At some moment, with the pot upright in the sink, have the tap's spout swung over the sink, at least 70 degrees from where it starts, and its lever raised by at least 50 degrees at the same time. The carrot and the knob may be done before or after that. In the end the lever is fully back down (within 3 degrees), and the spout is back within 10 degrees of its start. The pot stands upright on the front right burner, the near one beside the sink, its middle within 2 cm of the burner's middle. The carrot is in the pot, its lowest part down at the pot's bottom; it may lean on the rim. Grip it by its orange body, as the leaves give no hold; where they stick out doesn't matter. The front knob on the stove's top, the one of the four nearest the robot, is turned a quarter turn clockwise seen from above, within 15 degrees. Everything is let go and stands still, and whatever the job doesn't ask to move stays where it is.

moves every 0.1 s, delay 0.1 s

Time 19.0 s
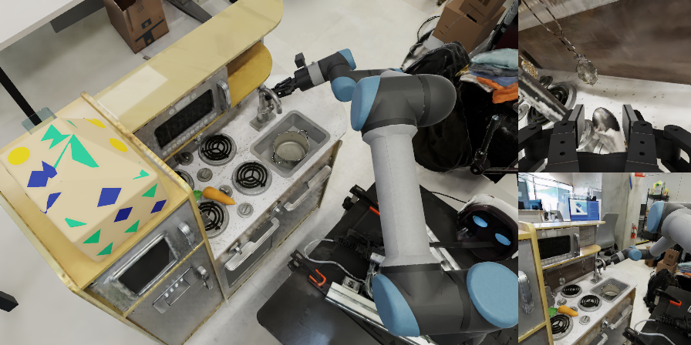C559 R507766487411544486511550586033

R487517508495500494500
R486519508494500494500
R486520507494500494500
R487522507494500494500
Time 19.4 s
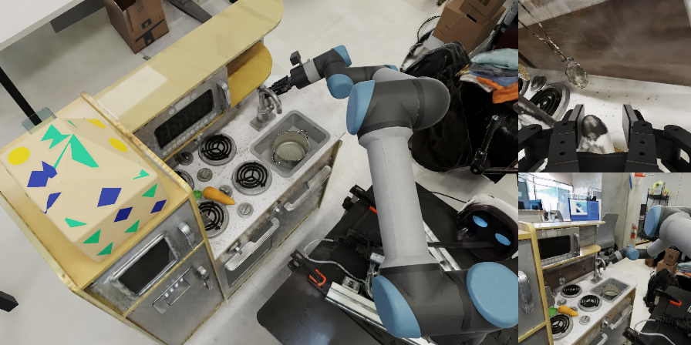C559 R504768490413547485514552584033

R488524506494500494500
R489525505494500494500
R491526504494500494500
R492526502494500495500
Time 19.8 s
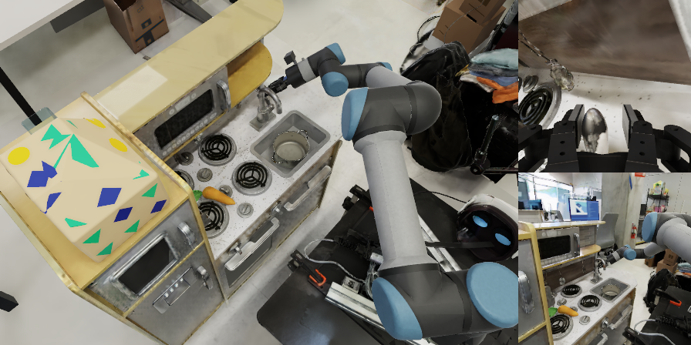C559 R502772492415551483517555582033

R494525501495500495500
R495525500495500495500
R497523498495499496500
R498521497496499496500
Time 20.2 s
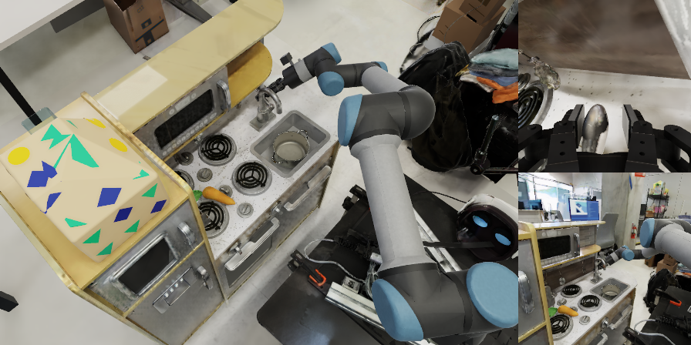C559 R500776494417553482519557580033

R498518497497499497500
R498515496497500498500
R499513496
R500511496
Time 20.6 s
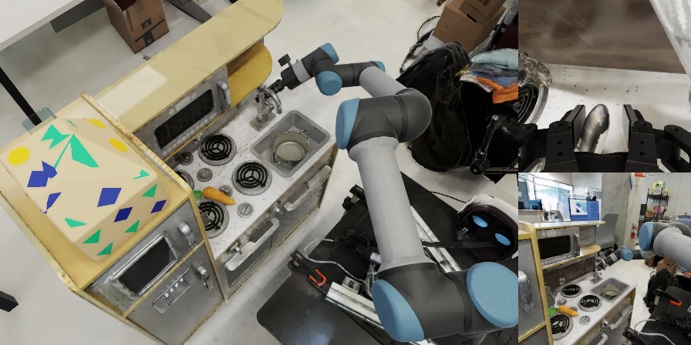C559 R500778494418554480520558579033

R503506497499500500500
R506501497
R509497497501500501500
R512491499
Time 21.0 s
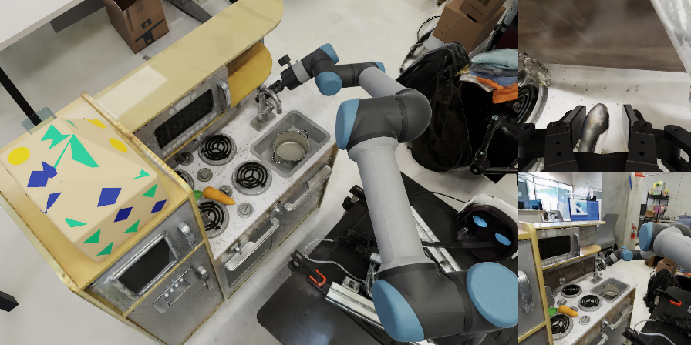C559 R500778493418554480520558579033

R515488500
R516486502
R515487502
R515487502
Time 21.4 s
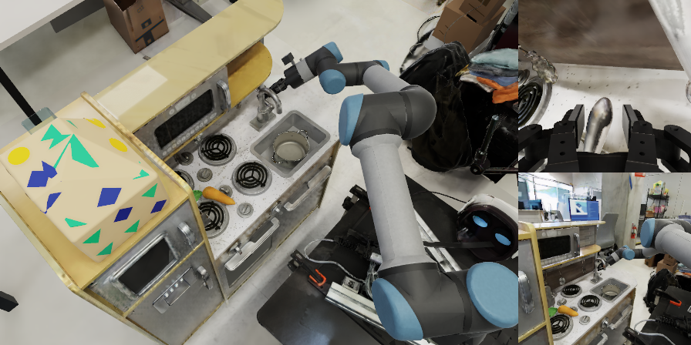C559 R504775494418554481519558579033

R516486502
R514488502
R511491501
R507495501
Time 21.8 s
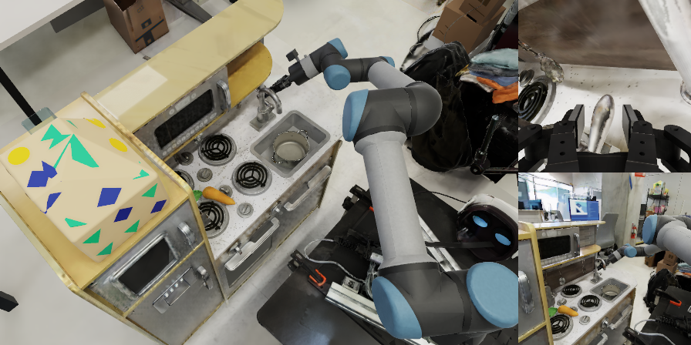C559 R507771494418554481519558579033

R504498500
R502500500
R502500499
hold
